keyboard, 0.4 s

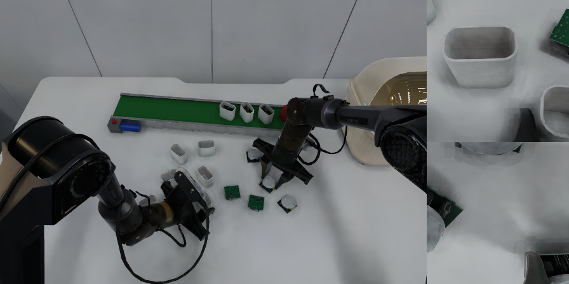R 156 651 342, -19 96 -22, 72 -2 -70, 38. L -26 660 277, 59 66 47, 62 0 -78, 47. Camera 677, 0 82 58, 100 0 0

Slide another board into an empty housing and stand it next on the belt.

R> d4 r28 w4 i11 q7 l3 x38 L> x45
